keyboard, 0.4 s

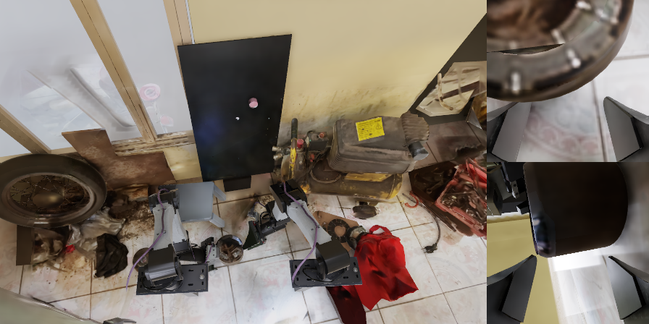R 31 1344 282, -90 28 -33, 23 96 17, 86. L -112 1392 237, 83 56 3, 6 -4 -100, 87. Camera 1413, 1 89 46, 100 -1 0

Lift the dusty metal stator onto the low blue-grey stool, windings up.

L> a9 f10 s1 i1 e1 j4
